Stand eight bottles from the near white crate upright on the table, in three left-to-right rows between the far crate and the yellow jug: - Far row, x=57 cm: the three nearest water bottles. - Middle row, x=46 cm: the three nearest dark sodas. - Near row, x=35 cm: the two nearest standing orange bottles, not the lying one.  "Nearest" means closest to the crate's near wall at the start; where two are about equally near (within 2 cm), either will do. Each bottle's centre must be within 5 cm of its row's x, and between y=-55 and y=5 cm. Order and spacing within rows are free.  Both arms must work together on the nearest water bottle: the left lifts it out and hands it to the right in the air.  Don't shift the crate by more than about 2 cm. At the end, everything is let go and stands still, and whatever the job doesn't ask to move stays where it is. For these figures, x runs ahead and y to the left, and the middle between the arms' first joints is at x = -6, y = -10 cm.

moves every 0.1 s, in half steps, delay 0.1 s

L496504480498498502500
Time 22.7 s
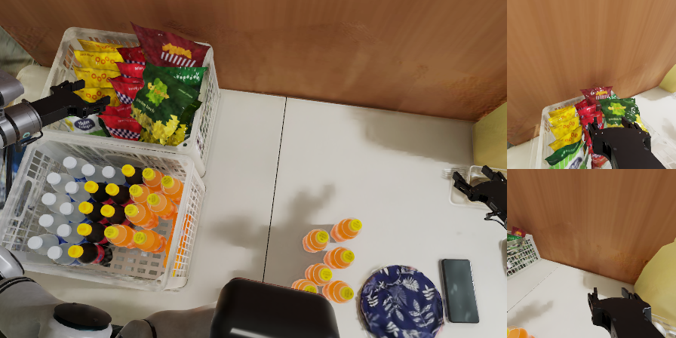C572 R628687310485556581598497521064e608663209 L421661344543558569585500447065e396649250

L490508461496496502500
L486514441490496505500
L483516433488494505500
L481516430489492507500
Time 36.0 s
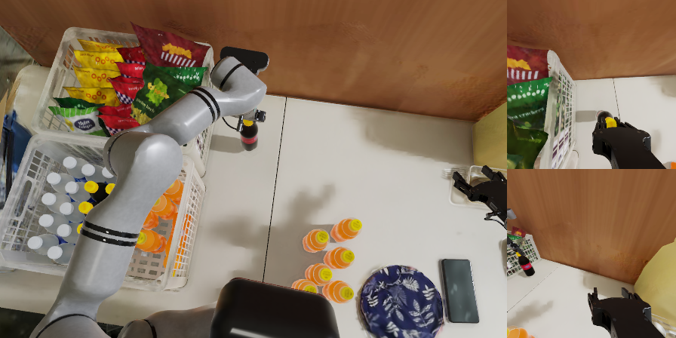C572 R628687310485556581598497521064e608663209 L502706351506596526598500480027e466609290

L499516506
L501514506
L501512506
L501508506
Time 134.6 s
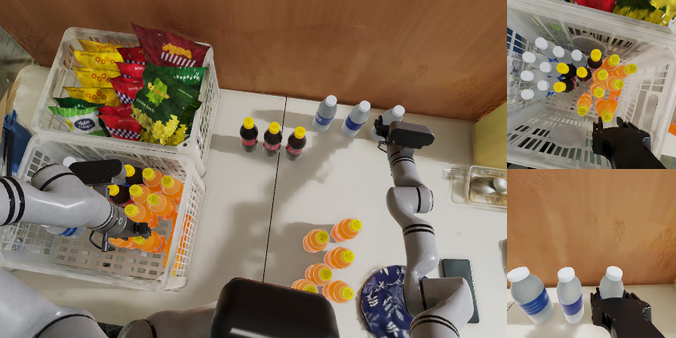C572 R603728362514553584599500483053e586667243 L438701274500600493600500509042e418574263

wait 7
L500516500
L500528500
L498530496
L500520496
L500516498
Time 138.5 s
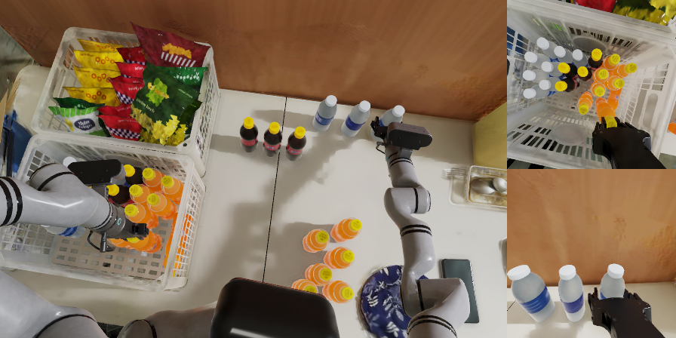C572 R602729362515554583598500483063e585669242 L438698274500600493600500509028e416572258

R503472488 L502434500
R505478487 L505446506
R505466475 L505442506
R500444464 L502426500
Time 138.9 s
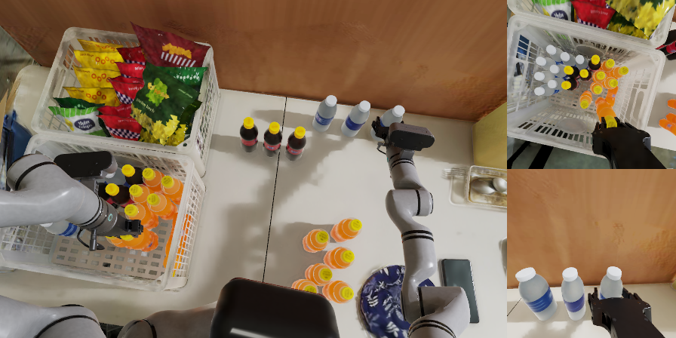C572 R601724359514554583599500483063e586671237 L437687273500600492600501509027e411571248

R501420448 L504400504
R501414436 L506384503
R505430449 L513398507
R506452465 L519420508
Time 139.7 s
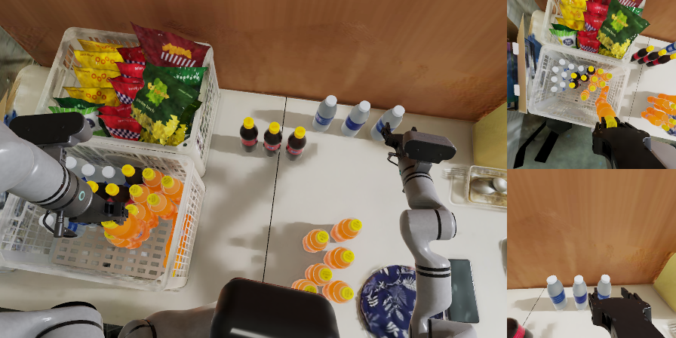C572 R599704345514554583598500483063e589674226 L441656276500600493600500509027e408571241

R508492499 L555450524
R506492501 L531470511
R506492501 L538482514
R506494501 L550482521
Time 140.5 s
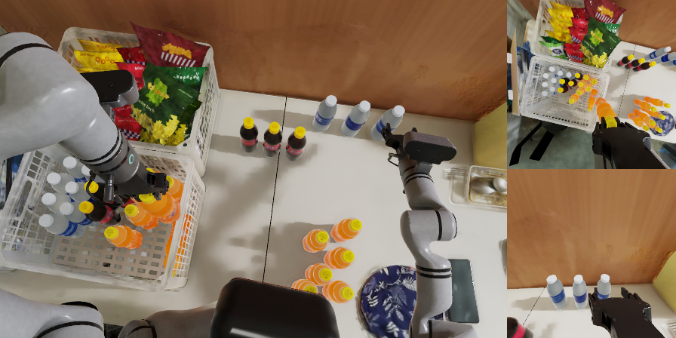C572 R599704345514554583598501482063e590674225 L463646287501600494600500509027e427565254

R508494501 L565506529
R506494499 L566510531
R504496500 L564516534
R504496500 L560520534
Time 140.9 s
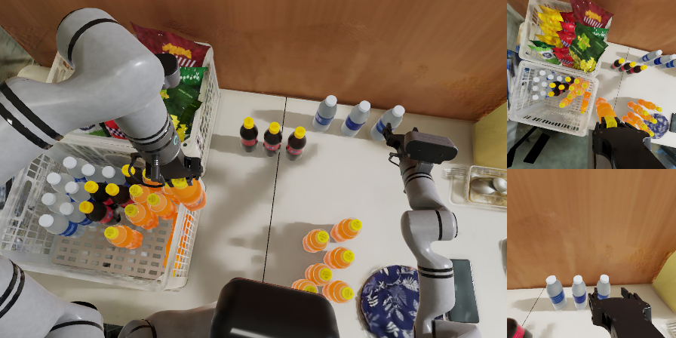C572 R600704345515553583598500482063e591674225 L475647293501600494600500509027e438565261

R504496502 L554530535
R504496502 L552536535
R502496502 L546542535e555524530
R502496502 L542548536
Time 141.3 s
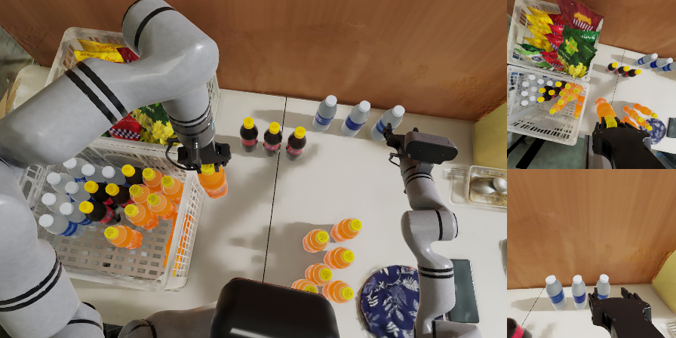C572 R600704345515554583598500482063e591674225 L486654302501600494600500509027e450569269

R502496502 L534554537
R502494502 L530556535
R502494500 L521560532
R502496502 L517562532
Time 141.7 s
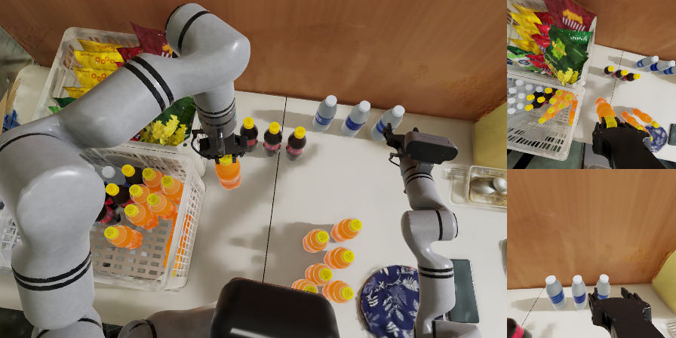C572 R600704345515553583598500482063e591674225 L492665310501600494600500509027e458576275

R502496502 L513564533
R502496500 L511566533
R500494502 L511566529
R502496502 L509566527
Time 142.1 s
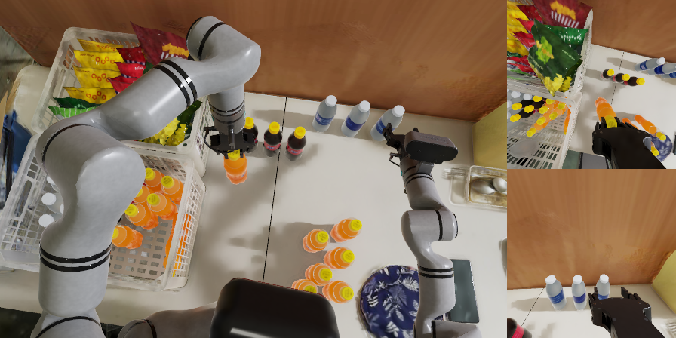C572 R600704345515553583598500482063e591674225 L495678317501600493600500509027e463585281

R502496500 L507568527
R502496500 L505570526
R502496502 L504570524
R502496500 L506572519
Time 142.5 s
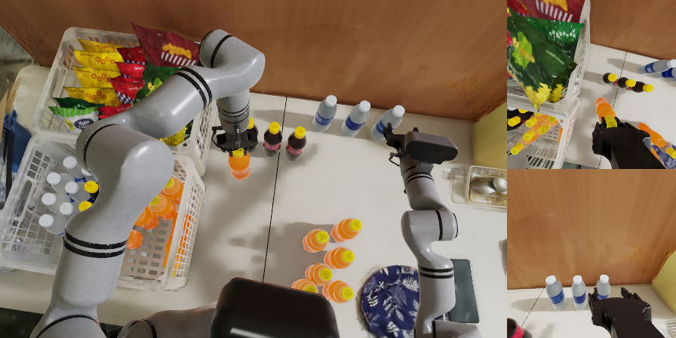C572 R600704345515553583598500482063e591674225 L496691322501600493600500509027e467596286

R502496500 L503568514
R502496502 L501560508
R502496500 L500546504
L500536504
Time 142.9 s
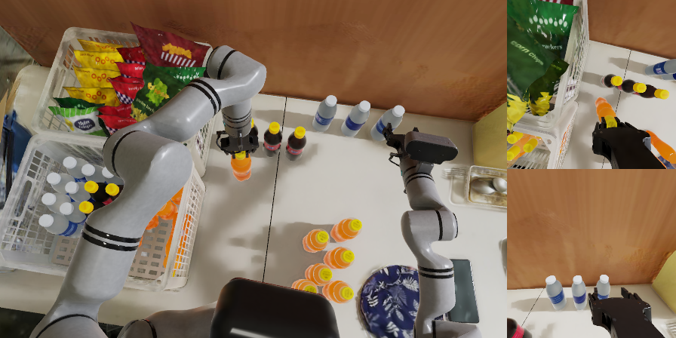C572 R600704345515553583598500482063e591674225 L497703325500600493600500509027e469605288

R502496502 L502530500
L500526500
L500520500
R502496502 L500516502
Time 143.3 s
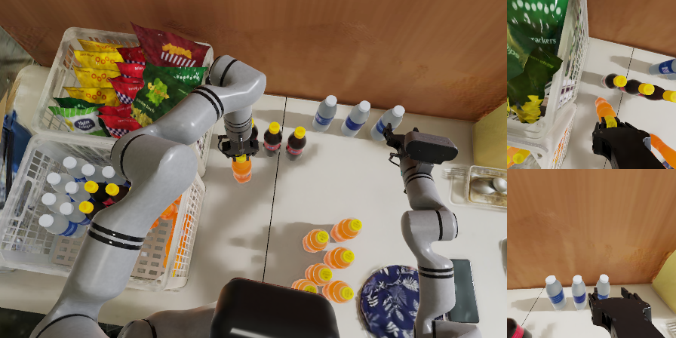C572 R600704345515554583598500482063e591674225 L497708325500600493600500509027e470609289

R502496502 L500514502
R500496500 L500514500
L500510500
L500508500
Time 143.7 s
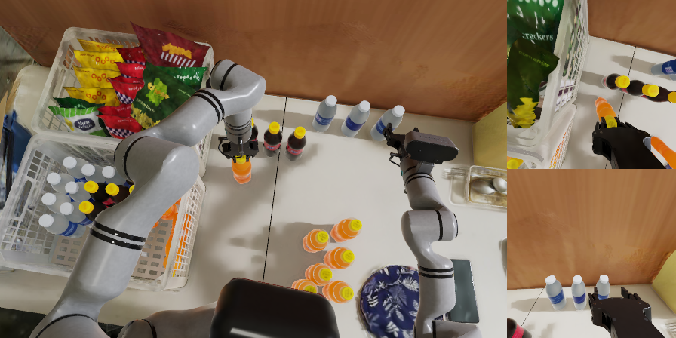C572 R600704345515553583598500482063e591673225 L497711325500600493600500509027e470611289

L500508502
L500504500
hold
hold
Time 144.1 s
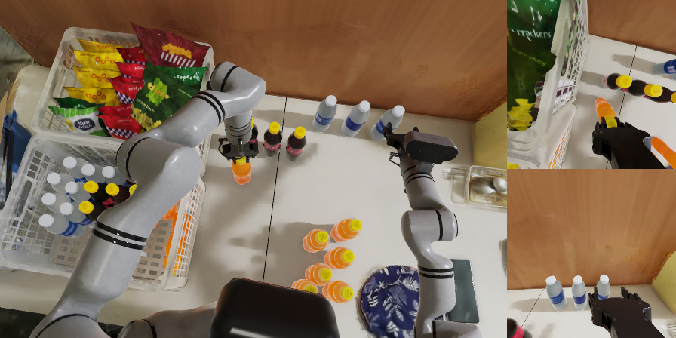C572 R600703345515553583598500482063e591673225 L497712325500600493600500509027e470612289

hold
L500500500500500500516
L500500500500500500516
L500498500500500500514
L500496500
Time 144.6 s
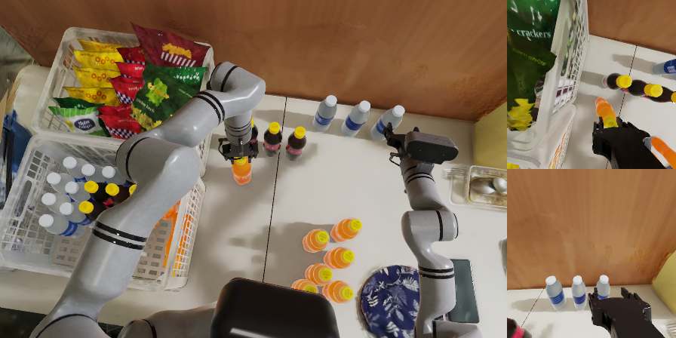C572 R600703345515553583598500482063e591673225 L497712325500600493600500509041e470611289

L500478502
L500460502
L500432504
L500414502
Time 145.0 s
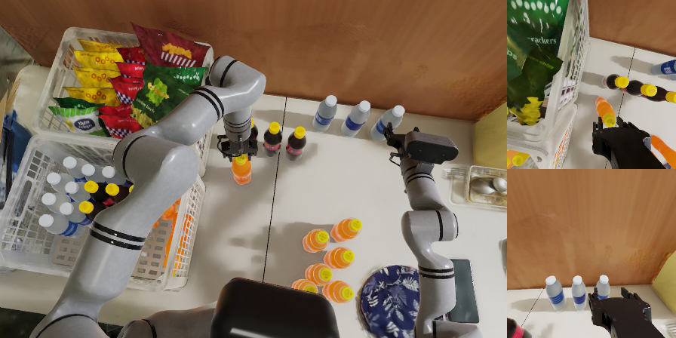C572 R600703345515553583598500482063e591673225 L496707325500600493600501509042e469608289

L485398493502506498500
L470390483502510498500
L456408480504510498500
L449436475504508500500
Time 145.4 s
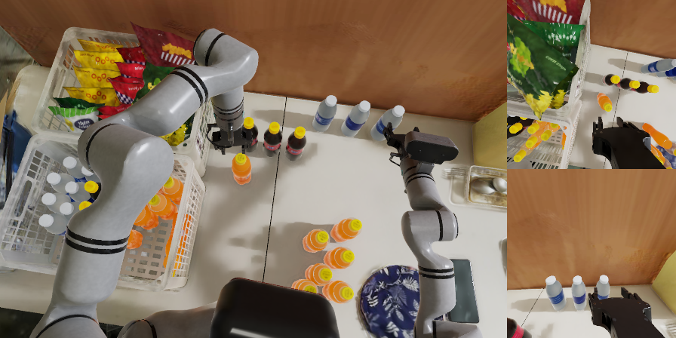C572 R600703345515553583598500482063e591673225 L491686322500600494600500503042e462592285

L442462468504508500500
L443472470504508500500
L440482466504508500500
L442488466504510498500
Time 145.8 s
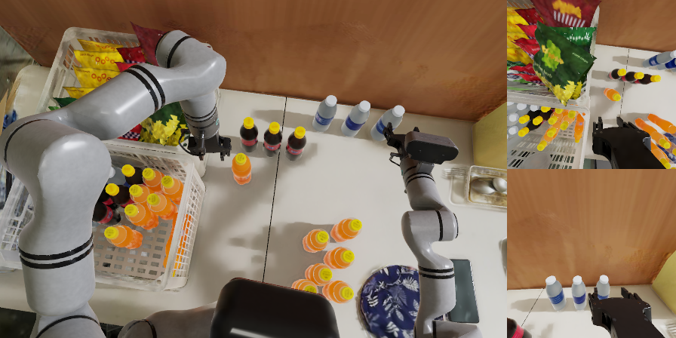C572 R600703345515553583598500482063e591673225 L480681315499600495600501498042e452581280

L440492466504510498500
L440496468504508500500
L440496464504510500500
L442496464504510498500
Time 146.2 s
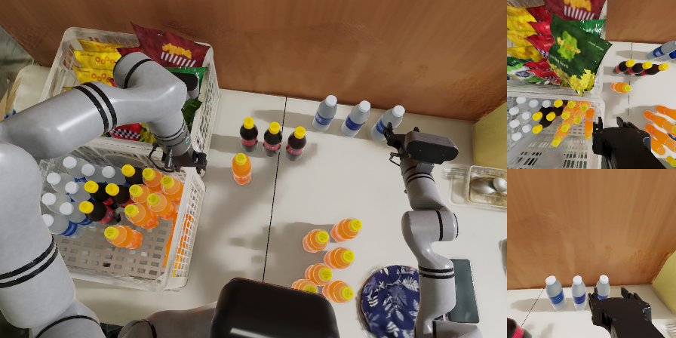C572 R600703345515553583598500482063e591673225 L468680307499600497600500490042e440574274

L440496464504510498500
L440496464504510500500
L440498464504508500500
L440498464504508498500
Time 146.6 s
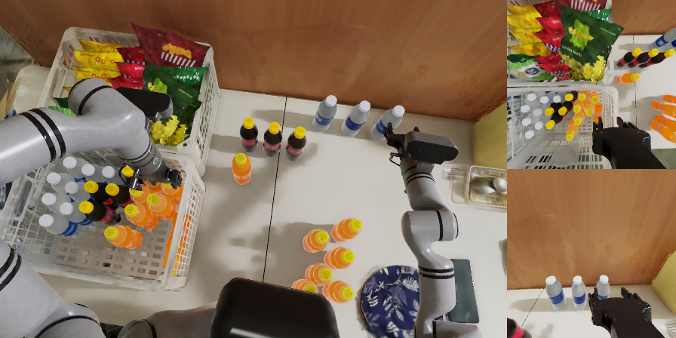C572 R600703345515553583598500482063e591673225 L456680299499600499598500483042e428570265

L440498464504510498500
L440498462504508500500
L440498462502508500500
L440498462502508498500
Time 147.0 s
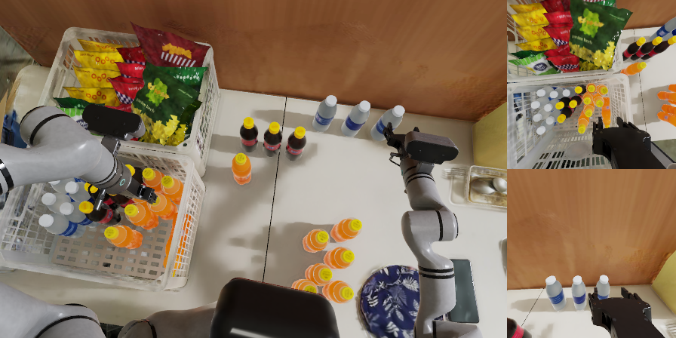C572 R600703345515553583598500482063e591673225 L442680290500600501597500474042e416570253

L438500462502506498500
L437504458502506500500
L440512460502506500500
L442522460502506498500
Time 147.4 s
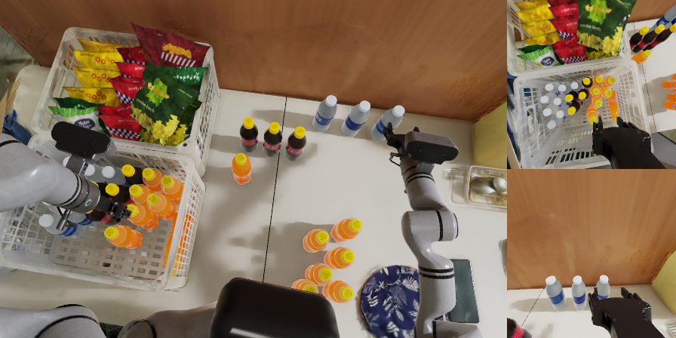C572 R600703345515553583598500482063e591673225 L430681283501600502595500468042e407572242

L451538469
L459548474502502500500
L476532484
L487532489
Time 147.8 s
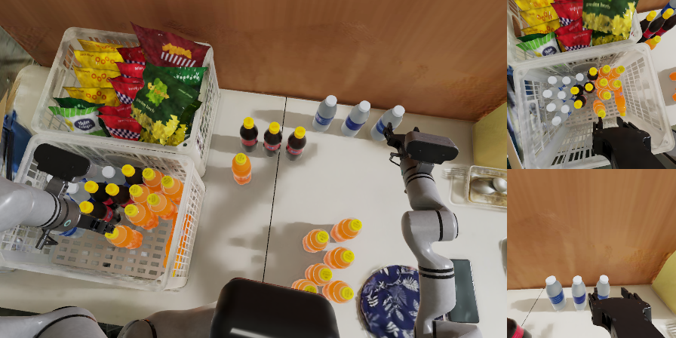C572 R600703345515553583598500482063e591673225 L422688278501600503594500466042e404574237

L492538497
L493538491
L495530492
L497526494
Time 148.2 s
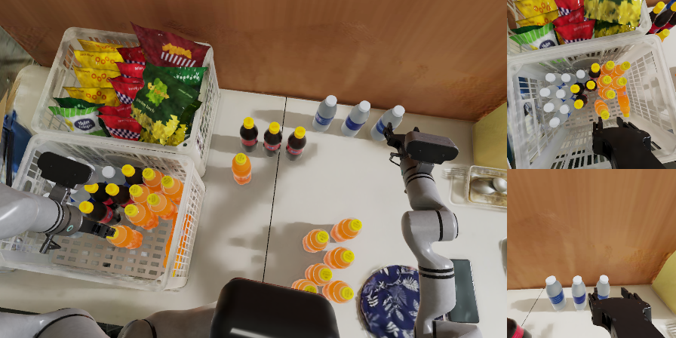C572 R600703345515553583598500482063e591673225 L420695277501600504594500466042e406573242

L498520496
L500518496
L500516496
L500516496
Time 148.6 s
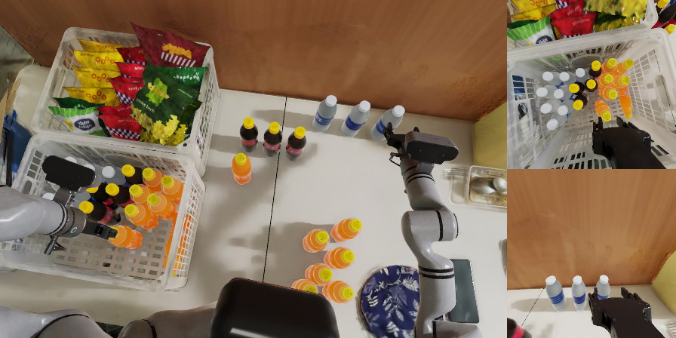C572 R600703345515553583598500482063e591673225 L420699277501600504594500466042e407573246

L500516498
L500514498
L500508498
L498502496
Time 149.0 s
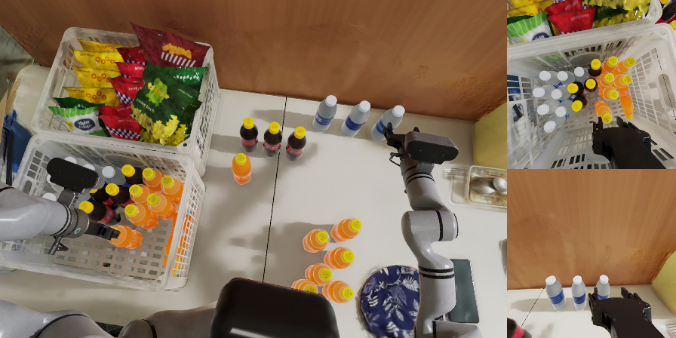C572 R600703345515553583598500482063e591673225 L421701277501600504594500466042e408574249

hold
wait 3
L500516498
L500528500
L500530498
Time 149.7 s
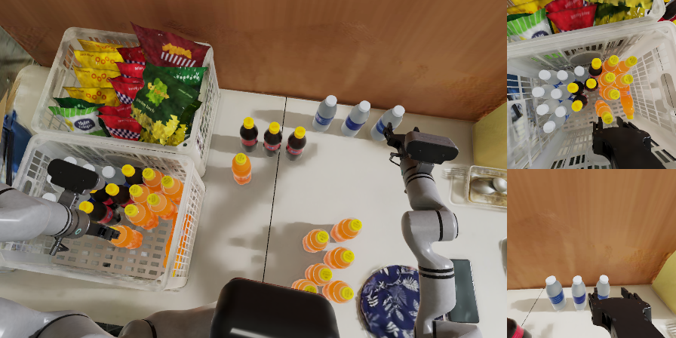C572 R600703345515553583598500482063e591673225 L420704277501600504594500466042e409574251

L498518500
L498516502
L500516504
L500516502
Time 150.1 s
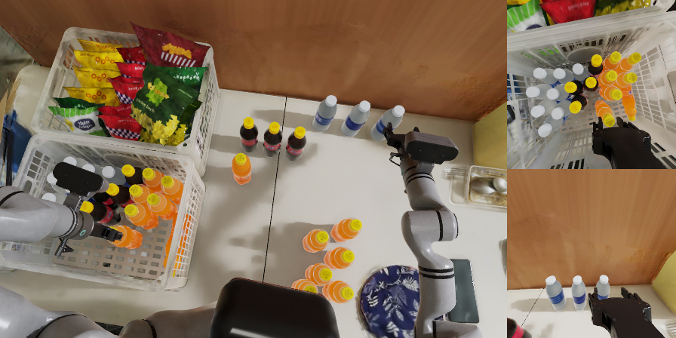C572 R600703345515553583598500482063e591673225 L420708277501600503594500466042e410576257

L498514502
L498516502
L498514502
L500508502
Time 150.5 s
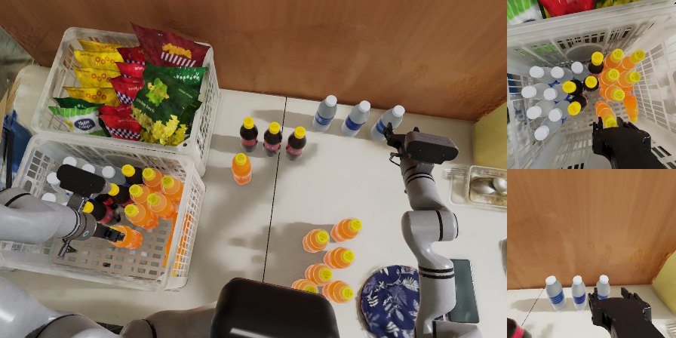C572 R600703345515553583598500482063e591673225 L420710277501600503594500466042e412577260

hold
hold
hold
hold
L500500502500500500460
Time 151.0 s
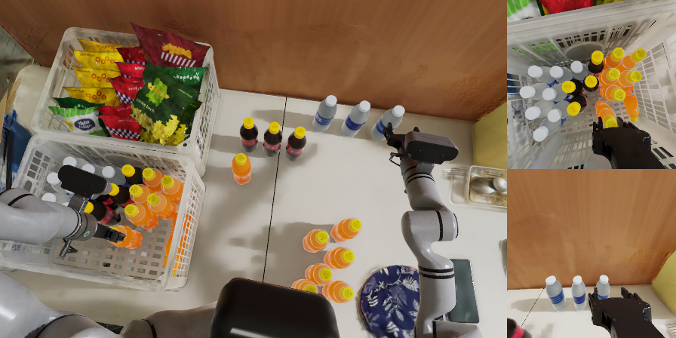C572 R600703345515553583598500482063e591673225 L420711277501600503594500466042e412577261

L500500502500500500460
L500500500500500500470
L498500500500500500473
L498500500500500500473
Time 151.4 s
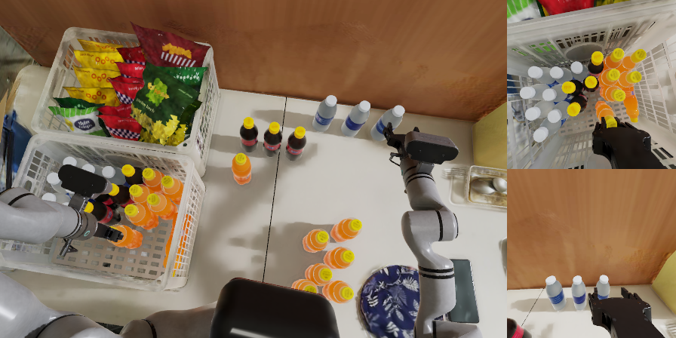C572 R600703345515553583598500482063e591673225 L420711277501600503594500465028e412577261

L500500500500498500473
hold
hold
hold
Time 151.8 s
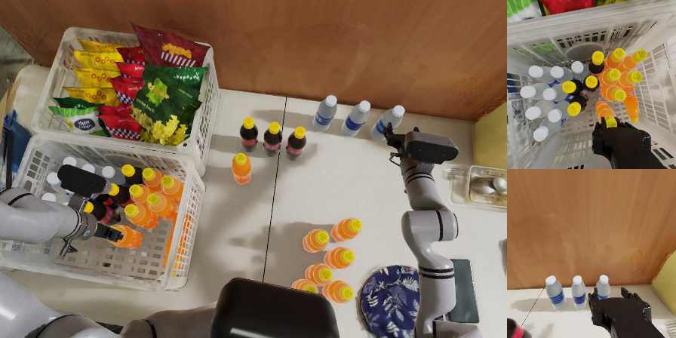C572 R600703345515553583598500482063e591673225 L420711277501600503594500466028e412577261

hold
L500480500
L500460500
L502436502
L502422504
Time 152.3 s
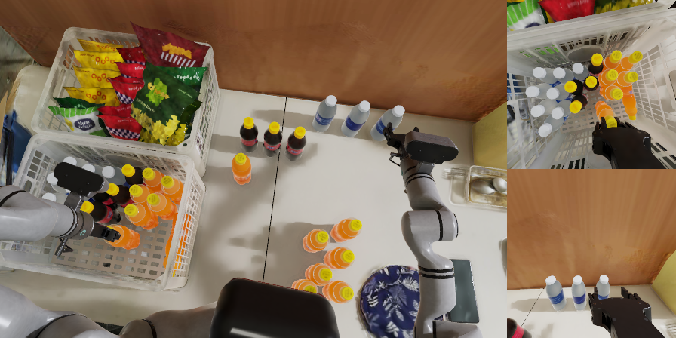C572 R600703345515553583598500482063e591673225 L420705276501600503594500466028e410575254

L503414506
L503414508
L503414508
L502414504
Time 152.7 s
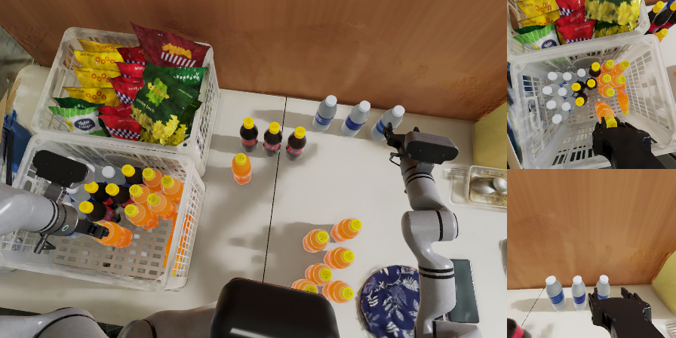C572 R600703345515553583598500482063e591673225 L420689276501600502594500466028e404574237

L502400504
L502386504
L517380508
L531382507
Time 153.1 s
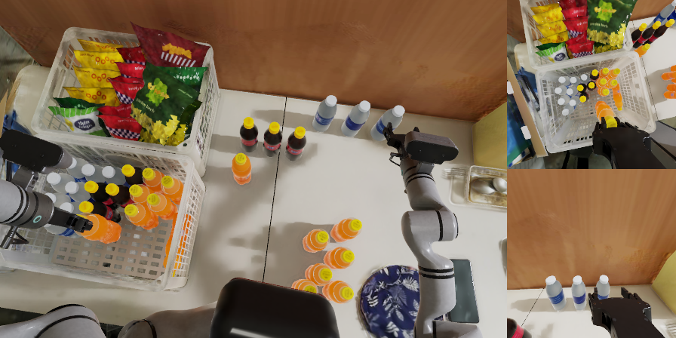C572 R600703345515553583598500482063e591673225 L421665277500600503594501467028e400577229

L556402516
L575420522
L579448522
L570470519
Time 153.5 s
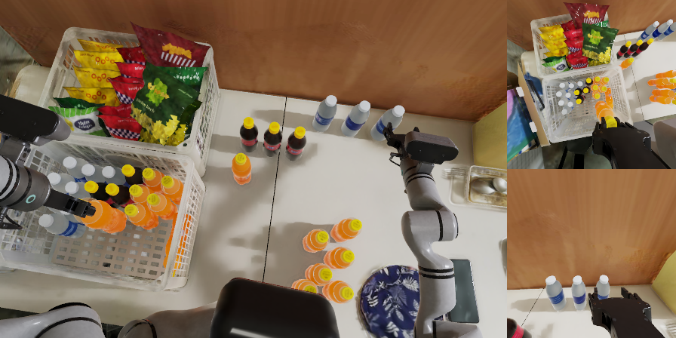C572 R600703345515553583598500482063e591673225 L434648282501600504595500467028e403574236

L568486517
L571492521
L573496523
L573498523
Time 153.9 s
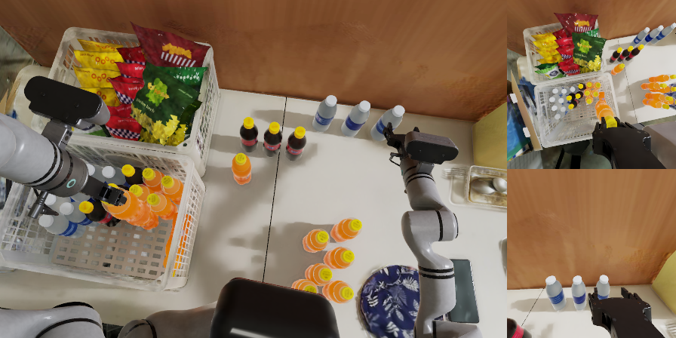C572 R600703345515553583598500482063e591673225 L447646286501600503594500467028e411570245

L573498523
L573498523
L573500521
L573500521
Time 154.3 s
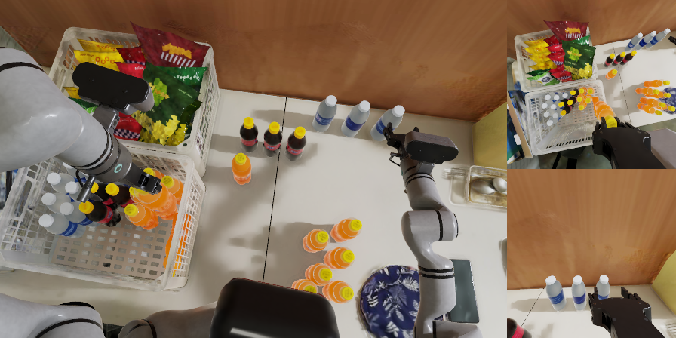C572 R600703345515553583598500482063e591673225 L461646290501600504594500467028e421567253

L573502521
L573506523e567488527
L571512521e567492525
L571514523
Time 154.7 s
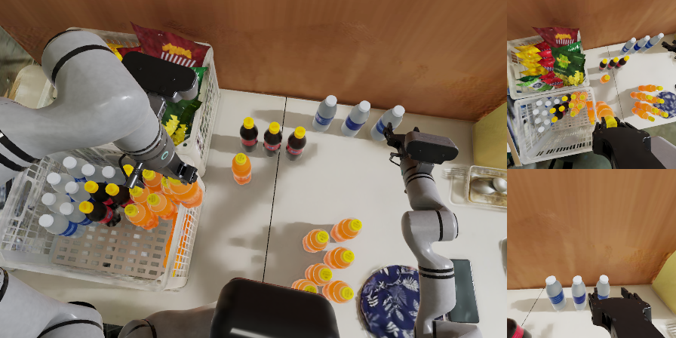C572 R600703345515553583598500482063e591673225 L473647295501600503594500467028e432565259

L569520523
L567526523
L563532524
L561536524
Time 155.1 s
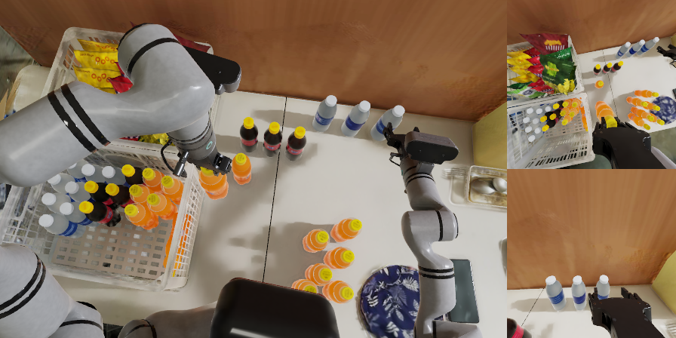C572 R600703345515553583598500482063e591673225 L488652301501600504594500466028e445567266

L557542524
L553546523
L549550523
L547554523
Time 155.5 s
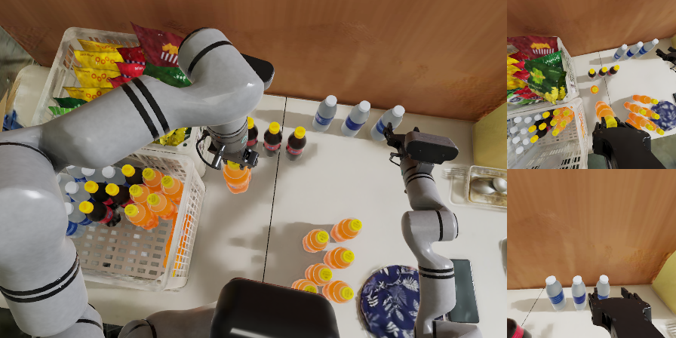C572 R600703345515553583598500482063e591673225 L499661306501600504594500466028e456572272

L543556524
L541556524
L537558524
L535562525
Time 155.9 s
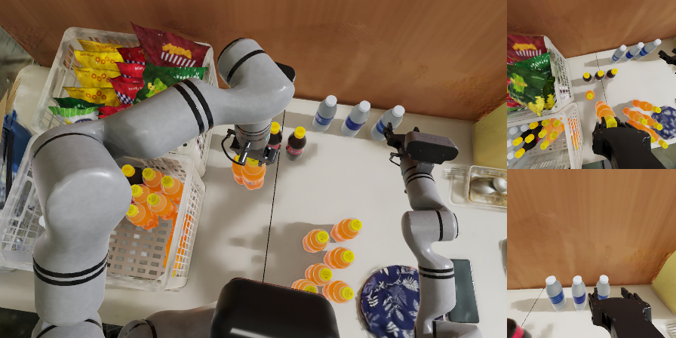C572 R600703345515553583598500482063e591673225 L507671311501600504594500466028e465580277

L529564525
L527566525
L519568524
L515570525
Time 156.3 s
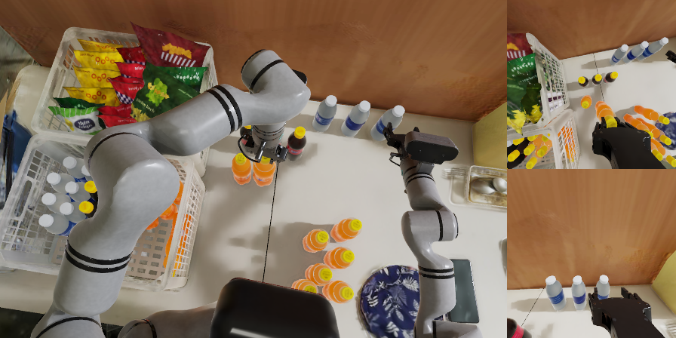C572 R600703345515553583598500482063e591673225 L513684317501600504594500466028e472590281

L508570523
L506570521
L502568516
L501562510
